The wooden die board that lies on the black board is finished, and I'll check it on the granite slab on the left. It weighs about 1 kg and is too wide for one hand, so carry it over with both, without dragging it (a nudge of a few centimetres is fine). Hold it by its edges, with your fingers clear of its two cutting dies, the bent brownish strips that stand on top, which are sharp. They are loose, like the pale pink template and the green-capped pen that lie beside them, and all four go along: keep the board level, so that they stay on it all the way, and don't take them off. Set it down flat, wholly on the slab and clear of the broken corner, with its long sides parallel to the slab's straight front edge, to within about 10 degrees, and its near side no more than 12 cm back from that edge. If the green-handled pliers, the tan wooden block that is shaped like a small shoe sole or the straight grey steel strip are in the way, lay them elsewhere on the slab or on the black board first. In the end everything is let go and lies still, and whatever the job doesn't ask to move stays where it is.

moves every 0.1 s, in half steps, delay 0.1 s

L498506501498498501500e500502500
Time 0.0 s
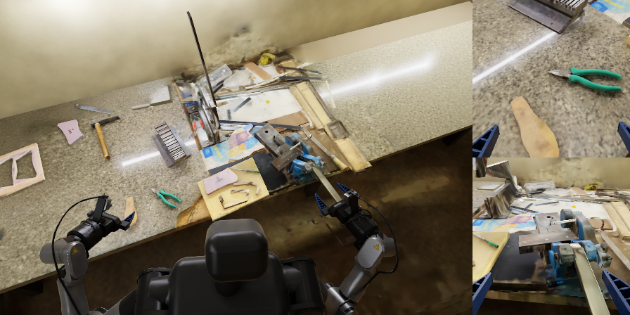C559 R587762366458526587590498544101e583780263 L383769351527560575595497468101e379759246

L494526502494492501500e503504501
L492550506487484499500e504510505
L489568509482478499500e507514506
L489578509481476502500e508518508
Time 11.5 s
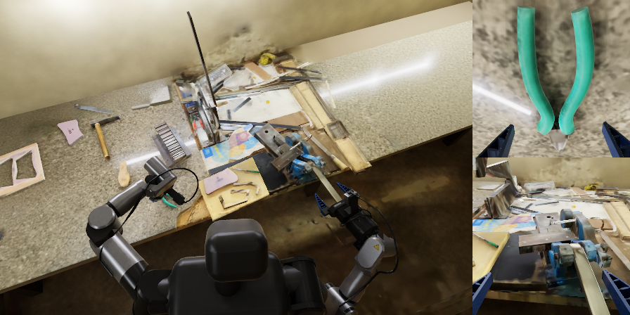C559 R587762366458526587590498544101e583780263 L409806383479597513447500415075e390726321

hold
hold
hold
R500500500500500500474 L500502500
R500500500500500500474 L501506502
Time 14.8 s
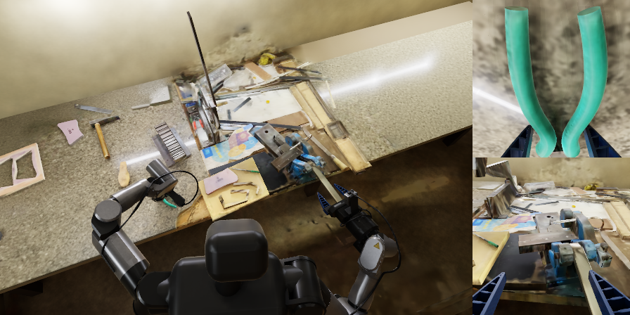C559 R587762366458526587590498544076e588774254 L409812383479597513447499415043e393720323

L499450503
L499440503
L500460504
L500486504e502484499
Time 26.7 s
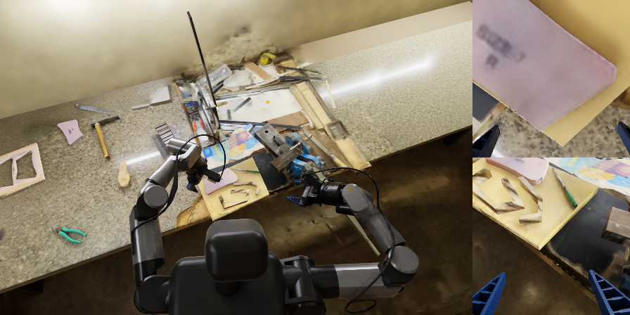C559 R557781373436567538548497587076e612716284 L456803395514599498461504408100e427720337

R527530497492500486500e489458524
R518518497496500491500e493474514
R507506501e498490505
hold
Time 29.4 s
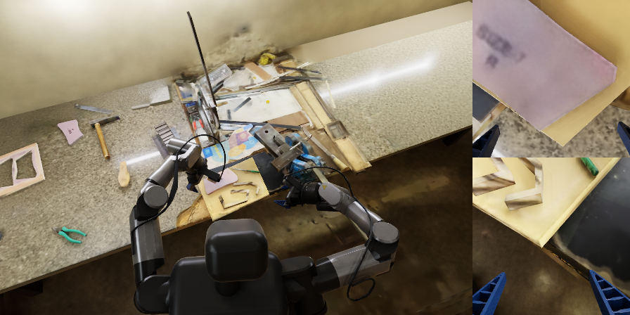C559 R542804378438573529547505588076e607722303 L456803395514599498461504408100e427720337

R466516508501490491500e483494536
R472512510501490491500e482490534
R479510507501490491500e483488531
R484508509502492490500e483488527
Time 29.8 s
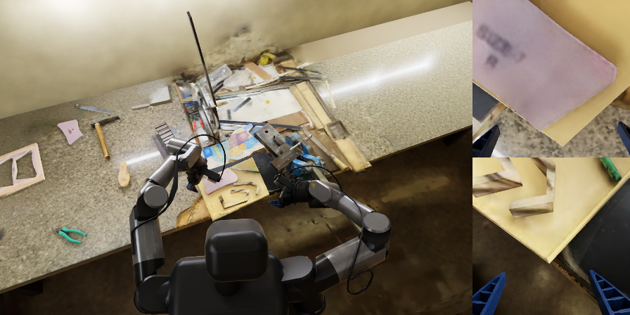C559 R537806379440576525542503591076e604721309 L456803395514599498461504408100e427720337

R488506507501494493500e486488523
R492504506501494493500e488490518
R496504506501496493500e490492513
R495502504e493494509
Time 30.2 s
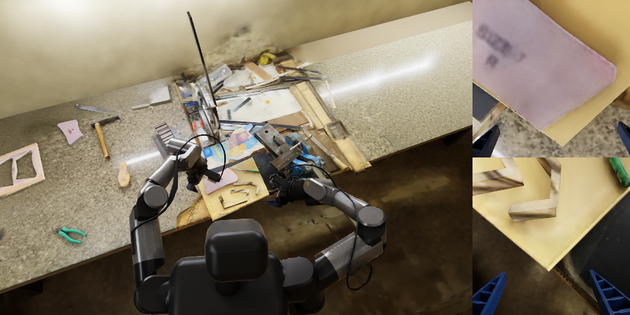C559 R536807381443579524539500592076e602719312 L456803395514599498461504408100e427720337

Re497496503
hold
hold
hold
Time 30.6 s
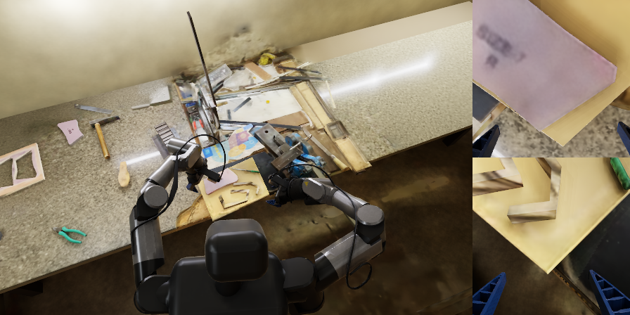C559 R536807381444579524539500592076e601719313 L456803395514599498461504408100e427720337

hold
R500504500
R500508500
R499508498
R500510496
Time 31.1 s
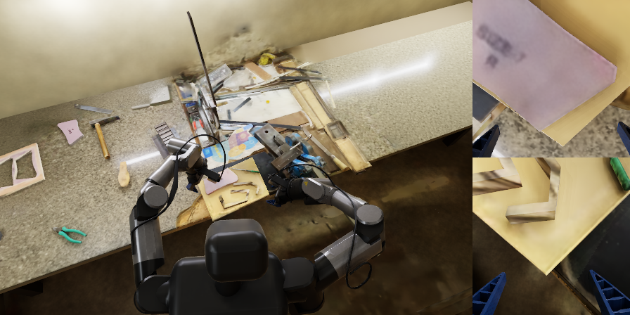C559 R535808381444579524539500592076e601719314 L456803395514599498461504408100e427720337

R501512497
R501514497
R501512497
R501512497
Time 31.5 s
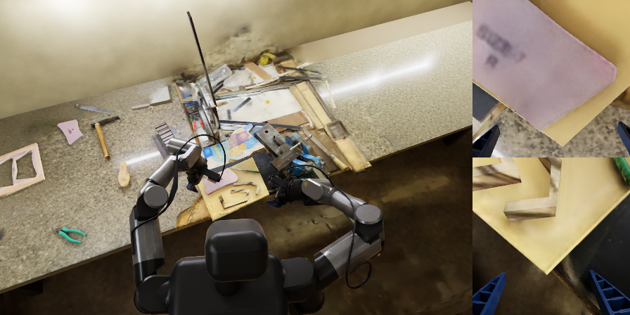C559 R535810381444579524539500592076e601720314 L456803395514599498461504408100e427720337

R501514497
R500514496
R500500500500500500500
R500500500
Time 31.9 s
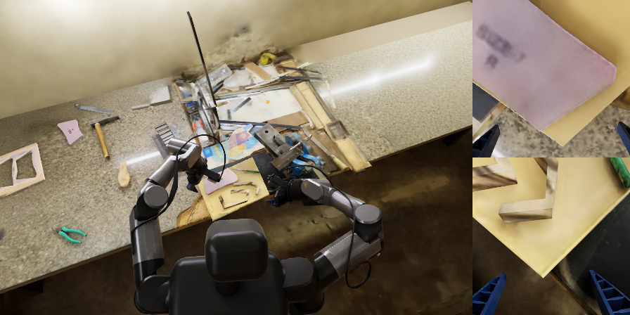C559 R535810382443578525539499592076e601721314 L456803395514599498461504408100e427720337

R502500499
hold
R501498493497500499460 L506508498
R503496486497498499460 L508516494
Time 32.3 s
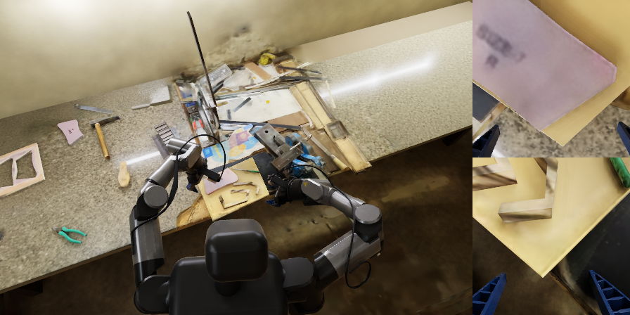C559 R535810381443579524539499592053e601720314 L457804395514599499461504408100e427721337

R502496490497498499460 L508522494
R503498497500500500476 L506522493
R498498501500500500489 L508520494
R498500501 L510520493
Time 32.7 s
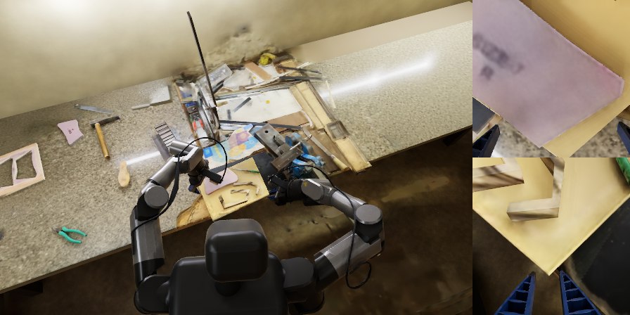C559 R535809381443579524538500592020e601720314 L458807395514599499461504408100e427722337

R498502501 L510516493
R496502500 L510512493
R496500500 L508508494
R494500502 L508506494
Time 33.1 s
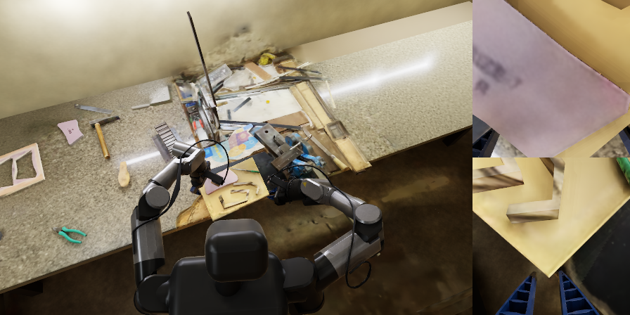C559 R534809381444579524538500592020e601720315 L460809394514599498461504408100e428722337

R494500502 L507504495
R494500502 L507504495
R494500502 L507502495
R494502502 L507502495
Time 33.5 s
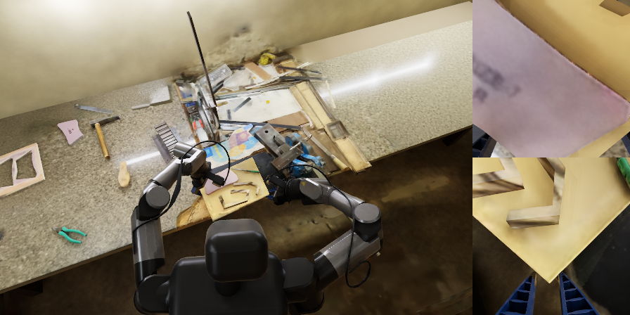C559 R533809381444579524538500592020e600720315 L460809393514599499462504408100e428722337

R494500501 L509500496
R493498499 L513500495
R490496498 L515500494498502496500
R488496498501498502500 L517500495
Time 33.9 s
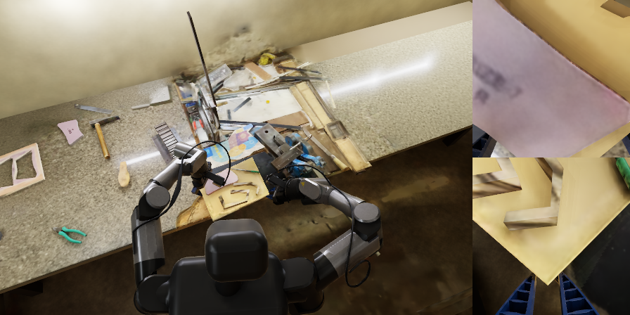C559 R533810382444579524539500592020e600720315 L460809393514599499461504408101e428722337

R486494497 L521500493
R483494496500498504500 L525500492498500494500
R481492497 L527500493498502494500
R479492496 L531498491497502493500
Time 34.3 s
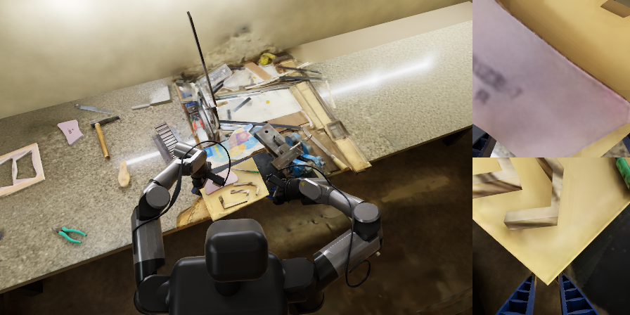C559 R533810382444579524539500592020e600720315 L460809393514599498461504408101e428722337

R476490495 L535498491499502492500
R474488496501496506500 L537498491499502492500
R472488495501496506500 L541498489498502490500
R468488496501496506500 L544498490498502490500
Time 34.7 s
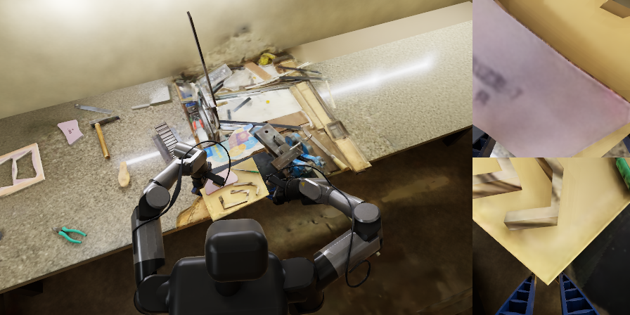C559 R533810382444579524539500592021e600720315 L460809393514599498461504408102e428722337

R467486494501496506500 L545496489498502490500
R465486495501496506500 L548496490498504490500
R464482498501496506500 L548496490497504488500
R462480499501496508500 L549494492499502487500
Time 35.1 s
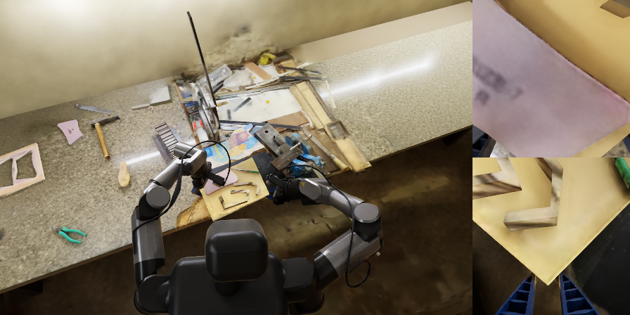C559 R533810382444579524539500592021e600720315 L460809393514599498461504408102e428722337

R462476499503496507500 L548490490500502489500
R463472500503496507500 L548486490500502489500
R462468499502494506500 L547478493500504489500
R463462500502494506500 L548472495500504489500
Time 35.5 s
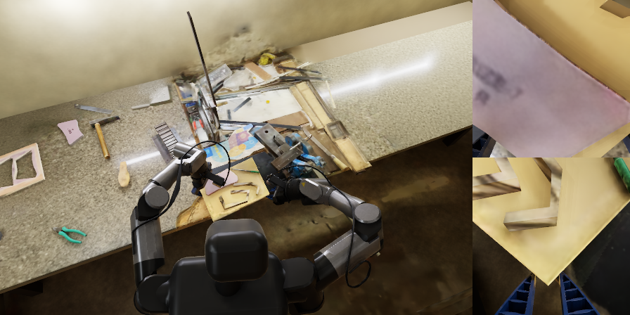C559 R533808382444579524539500592021e601719315 L460808393514599498462504408102e427722337

R463460500503496507500 L547470493498504490500
R465460500501496508500 L549470492498504490500
R466462501503496507500 L550470494500502489500
R467462503503496507500 L550472494500502489500
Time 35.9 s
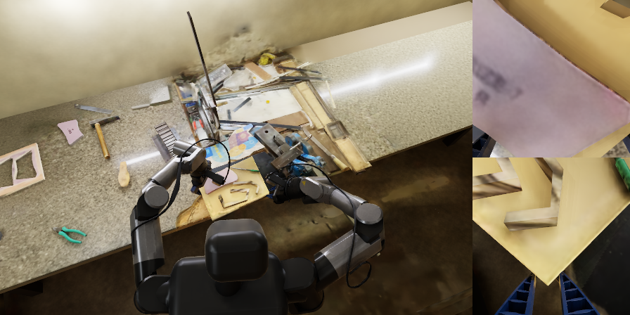C559 R533805381443579524539500592021e601718314 L460805393514599498461503408102e427720337

R464468502502496506500 L548478495500502489500
R464474502502496506500 L547484493499502487500
R465478500503494507500 L549488492499504487500
R464480498503494507500 L549490492499504487500
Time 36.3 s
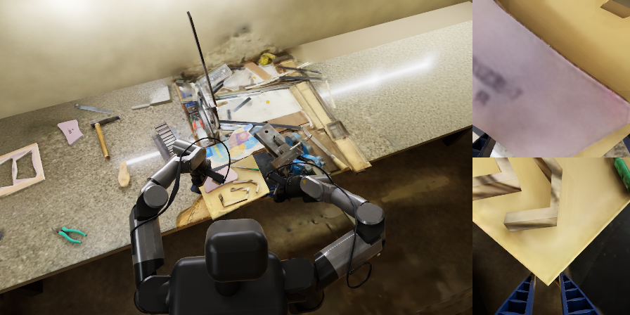C559 R533803382443579524538500592021e601717314 L460803393514599498461504408102e427719337

R465480500501496506500 L549490492500502489500
R466480501502496506500 L549490492500502489500
R466480501503496507500 L550490494500504489500
R463480500503496507500 L548488495500504489500
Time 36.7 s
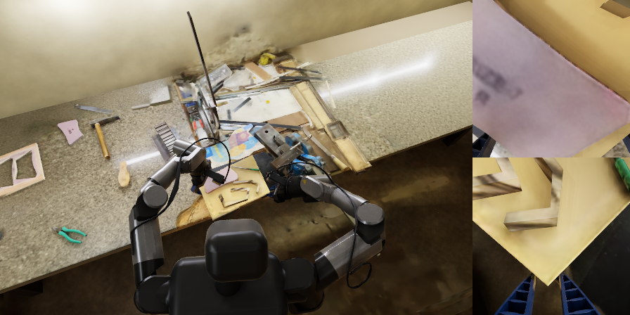C559 R533804382443579524538500592022e601717314 L461803393514599498462504408102e427719337

R463480500503496507500 L547488493500504489500
R465480500503496507500 L547490493500502489500
R465480500503496507500 L549490492500502489500
R454478498503498507495 L535488491500504489500
